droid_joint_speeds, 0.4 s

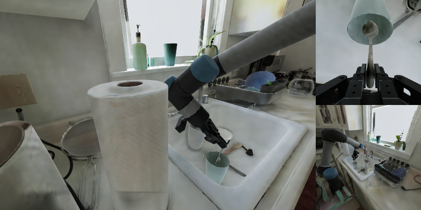R joints -163 -63 94 -77 -103 347, 391 206 212, -58 -41 -70, 58 -82 0, 12. Camera 210 612 521, 76 -53 -38, -58 -82 -2

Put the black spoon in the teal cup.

[0.00, 0.08, 0.05, -0.13, 0.00, 0.00, 1.00]
